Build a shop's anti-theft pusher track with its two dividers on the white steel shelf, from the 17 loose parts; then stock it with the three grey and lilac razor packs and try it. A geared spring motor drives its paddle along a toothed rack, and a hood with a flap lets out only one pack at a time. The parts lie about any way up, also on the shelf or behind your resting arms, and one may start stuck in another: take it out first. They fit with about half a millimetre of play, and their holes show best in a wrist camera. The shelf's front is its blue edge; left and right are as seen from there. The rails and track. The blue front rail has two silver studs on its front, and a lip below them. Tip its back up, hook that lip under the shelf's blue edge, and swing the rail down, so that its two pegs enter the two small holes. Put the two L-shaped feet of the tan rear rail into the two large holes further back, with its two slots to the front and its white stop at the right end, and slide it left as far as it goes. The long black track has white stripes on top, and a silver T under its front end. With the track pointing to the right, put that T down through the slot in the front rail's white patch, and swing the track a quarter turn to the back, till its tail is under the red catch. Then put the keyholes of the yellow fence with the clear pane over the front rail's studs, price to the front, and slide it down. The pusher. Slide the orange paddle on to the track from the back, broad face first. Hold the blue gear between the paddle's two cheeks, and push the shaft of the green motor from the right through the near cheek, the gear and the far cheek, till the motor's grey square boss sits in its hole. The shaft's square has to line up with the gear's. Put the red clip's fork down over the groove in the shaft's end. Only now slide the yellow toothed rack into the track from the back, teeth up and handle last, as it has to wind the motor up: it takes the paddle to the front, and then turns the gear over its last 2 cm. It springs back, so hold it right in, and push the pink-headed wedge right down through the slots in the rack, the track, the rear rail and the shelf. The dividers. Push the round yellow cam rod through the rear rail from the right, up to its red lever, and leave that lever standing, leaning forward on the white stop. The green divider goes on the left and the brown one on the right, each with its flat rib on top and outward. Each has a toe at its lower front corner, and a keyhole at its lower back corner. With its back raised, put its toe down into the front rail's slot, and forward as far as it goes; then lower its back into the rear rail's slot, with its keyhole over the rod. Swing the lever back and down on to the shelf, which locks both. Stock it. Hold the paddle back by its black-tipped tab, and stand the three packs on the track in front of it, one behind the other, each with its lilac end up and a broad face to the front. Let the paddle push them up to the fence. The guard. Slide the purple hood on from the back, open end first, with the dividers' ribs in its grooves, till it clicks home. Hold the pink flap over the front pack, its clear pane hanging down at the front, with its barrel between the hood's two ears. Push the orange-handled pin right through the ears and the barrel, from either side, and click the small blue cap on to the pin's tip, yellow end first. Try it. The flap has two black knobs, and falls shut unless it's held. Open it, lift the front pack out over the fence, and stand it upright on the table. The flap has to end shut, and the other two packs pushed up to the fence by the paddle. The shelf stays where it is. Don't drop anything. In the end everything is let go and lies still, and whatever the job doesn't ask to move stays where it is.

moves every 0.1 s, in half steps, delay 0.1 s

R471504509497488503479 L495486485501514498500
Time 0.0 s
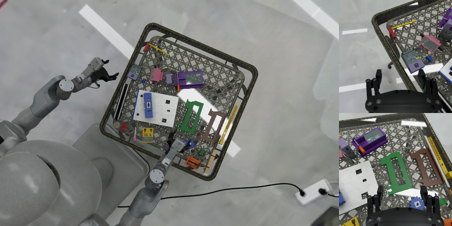C585 R522837255547557568582501443070e456828147 L439840334563559551562502422070e333828263

R443510519496474507479 L489472470500528497500
R432520526495468509486 L482474471501532498500
R439528527493470508500 L485482474503532497500e421442548
R463522518495482506500e540482485 L489494485503520500500e444454536
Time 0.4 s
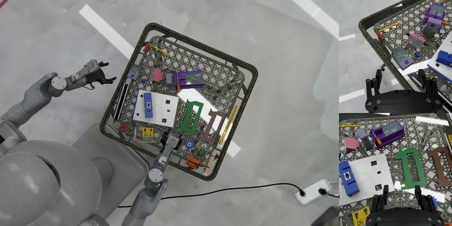C585 R511840259532561573590504457050e460826144 L438835328574556537546499411070e325823267

R464522519495480506500e546478487 L488498487503520503500
R454530526495474506500 L493492475500530497500
R463524521496482505500 L491498486500520500500
R463524521496482505500 L489500488502518501500
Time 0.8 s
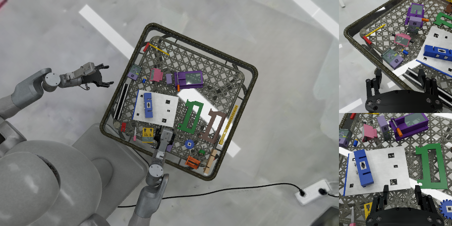C585 R502846264517565574596507472050e468822143 L437833324580555524529500404070e314813275

R451530529496474507500e550476504 L494494476500528497500
R466526521496480505500e547476501 L492498485501520498500
R469526518495480503500 L492500488502520501500
R452532527496474507500 L494496476501528498500
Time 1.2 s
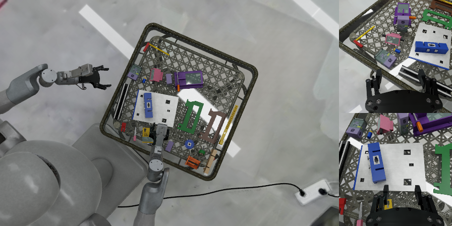C585 R493851268502567574599511487050e475819144 L436832319584553509511499401070e310806279

R465526522496482505500 L494496489501520498500
R476522519495484503500 L492500491500516500500
R470522519496482505500e531486522 L496498486500520500500
R473522519497484503500 L496496489501518498500
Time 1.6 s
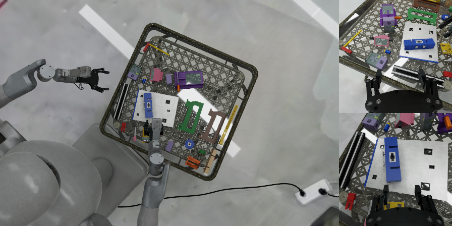C585 R485856273489569572599515501050e480818148 L435831315585552496496499400070e308801282

R477518514497488503500 L497496492501514498500
R489508509499494502500 L496498486501518498500
R498502506 L497496482501522498500
L498496485501522498500
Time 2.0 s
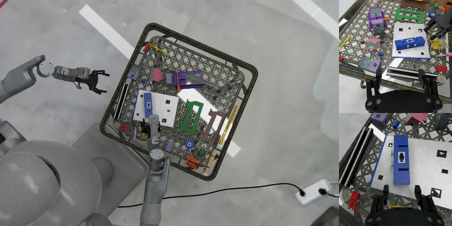C585 R483859274484569570598517506049e483816150 L435830312585551486484500401070e308799285

Re511490499 L498498493501512498500
Re514490499 L498498496500510500500
R504500498 L499498489498516499500
L499496489501518498500
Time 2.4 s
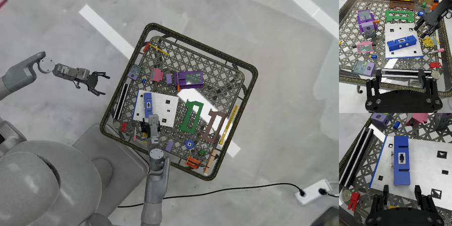C585 R482859275484569570598516506049e484815150 L434830310583550477473500404070e309797288

L498496490501516498500
L498496496501510498500
hold
hold
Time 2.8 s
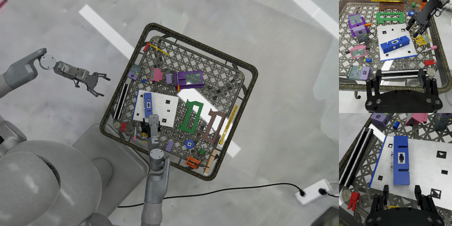C585 R483858275484569570598516506049e484815151 L434829308581549469465501407070e310796290

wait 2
R499512510
R497522519499498502500
R496516517
R497510516
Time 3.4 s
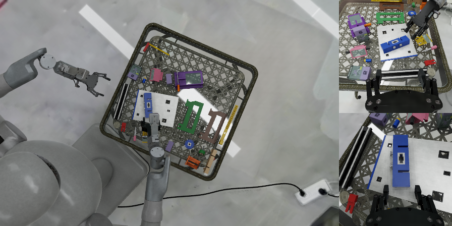C585 R482861277483570570598517506049e484816153 L434829308581549469464501407070e310796290

R495512514
R495510512
R496508510
R498508511
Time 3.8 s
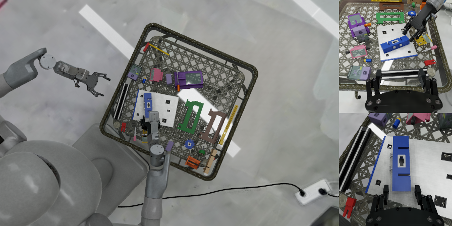C585 R482863279483570570598517506049e484816155 L434829308581549469464501407070e310796290

R495510512
R498506509
R498504509
R499504507
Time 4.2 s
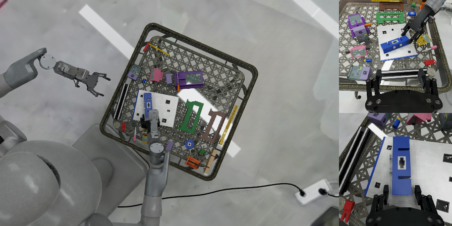C585 R482865280483570570598517506049e484817156 L434829308581549469464501407070e310796290

R498504506500500500460e507496504
R497502503500500500460e507494501
R500500500500500500463
R501500498500500500466
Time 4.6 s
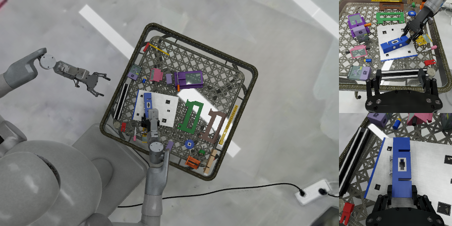C585 R481865281483570570598518506036e485816157 L434829308581549469464501407070e310796290

R500500500500500500466
R500500500500500500466
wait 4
R497470503500500497490
R495440503
R469448521499508486490
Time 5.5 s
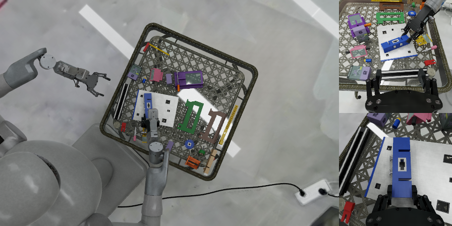C585 R481861281484571569598517506036e483818158 L434829308581549469464501407070e310796290

R447476531498514475490
R438490525501506487490
R440500517499508486490
R446510514497514473490e443534532
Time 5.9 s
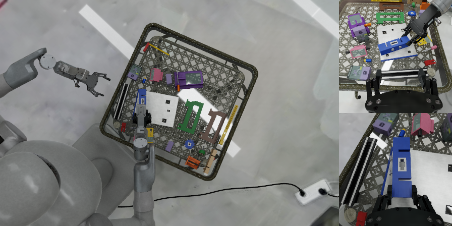C585 R475859285503573568600500495036e475824164 L434829308581549469464501407070e310796290

R414506513500512473490e431534530
R422502504498512472490
R446500501500506484490
R453500496502504486490
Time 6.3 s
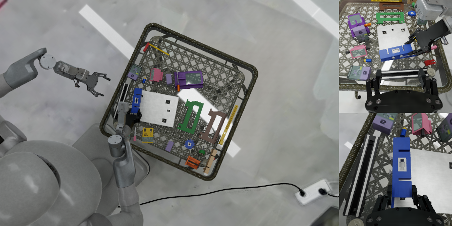C585 R461860286521572566598483488036e463829168 L434829308581549469464501407070e310796290

R470500489503510476490
R458502493502506486490
R484512494501502493490e501500498
R505518494e524494497
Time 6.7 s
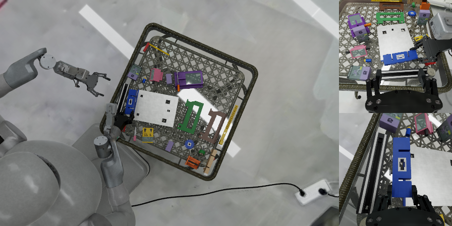C585 R457861285532568565595472483036e456831168 L434829308581549469464501407070e310796290

R512520495500502494490
R511514496
R505512497
R508510497
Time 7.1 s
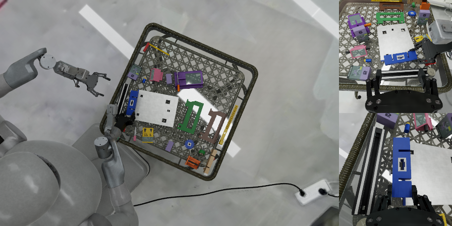C585 R459864284534568565594470482036e460830167 L434829308581549469464501407070e310796290

R507510498e521494500
R508510497e524492500
R508506499
R506504500
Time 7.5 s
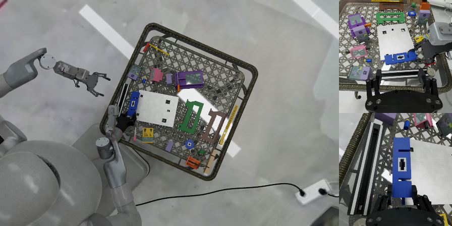C585 R460867283535568565593470482036e462829167 L434829308581549469464501407070e310796290

hold
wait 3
R504500501500500497490
R507498501
R511498499
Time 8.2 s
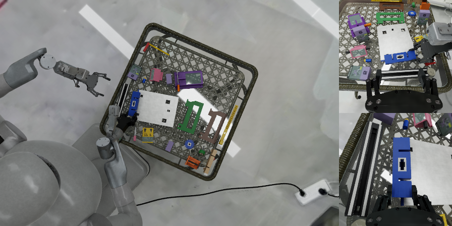C585 R460867283535567565593469482036e463829167 L434829308581549469464501407070e310796290

R513498498
R511498499
R510498498e523492501
R510498498502500501490e526490501
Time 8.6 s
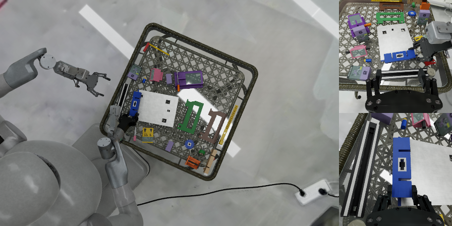C585 R462867283535567565593469482036e465829166 L434829308581549469464501407070e310796290

R511498496
R510498495
R508500497499500502490
R508502497501500508490
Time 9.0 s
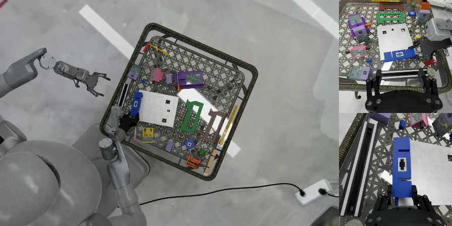C585 R463866283534567566594470482036e468827166 L434829308581549469464501407070e310796290

R508502497501500514490
R508502497502502515490e526488491
R508502497502502515490e526488491
R510502498502500510490
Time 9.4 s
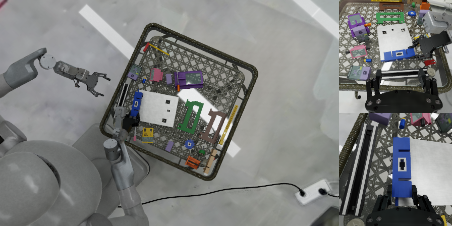C585 R463867283526569567596481481036e471826164 L434829308581549469464501407070e310796290

R508502499501500508490
R507502501500500506490
R507502501500500506490
R500500500500500500490
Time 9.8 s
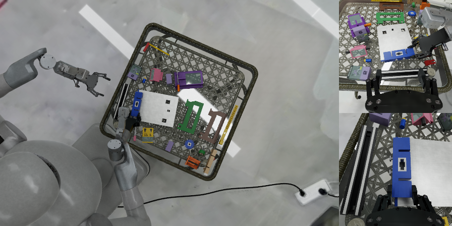C585 R464867283523570568597486482036e473825163 L434829308581549469464501407070e310796290

R500500500500500500490
hold
hold
hold
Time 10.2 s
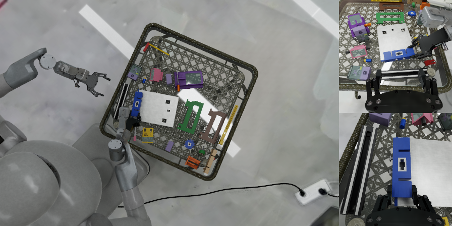C585 R464867283522570568597487482036e473825163 L434829308581549469464501407070e310796290

hold
R500500500500500500514
R500500500500500500508
R500500500500500500507
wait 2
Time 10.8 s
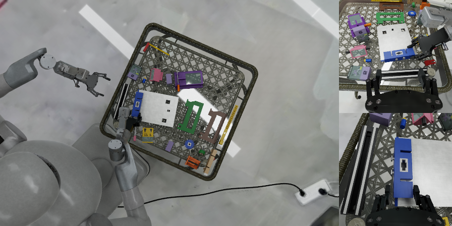C585 R464867283522570568597487482043e473825163 L434829308581549469464501407070e310796290

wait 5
R498492493
R496484483
R488468468
R483456456
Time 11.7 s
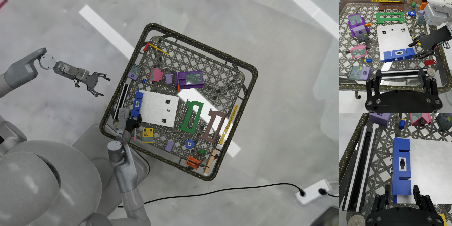C585 R463863280523570568597486482043e473825161 L434829308581549469464501407070e310796290

R494426461499502507488
R509402468499502513488e505496491
R529418470504506517492e521484479
R546448463505510518500
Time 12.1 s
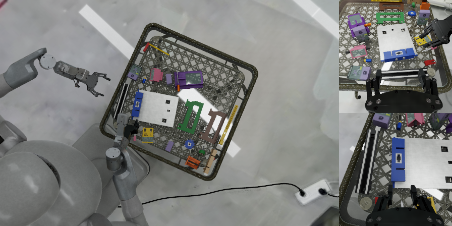C585 R464848272518572567598494480032e473823155 L434829308581549469464501407070e310796290

R555468455503512521500
R554482454504512520500e541454435
R558494452505514515500e549440426
R562502450504512514500
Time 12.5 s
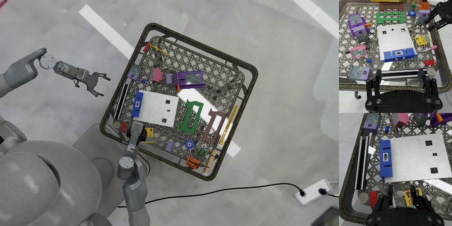C585 R475844263514572568595509471032e478817145 L434829308581549469464501407070e310796290

R539502468502508510500
R540504466505508507500
R543504463508508509500
R562510450506512505500
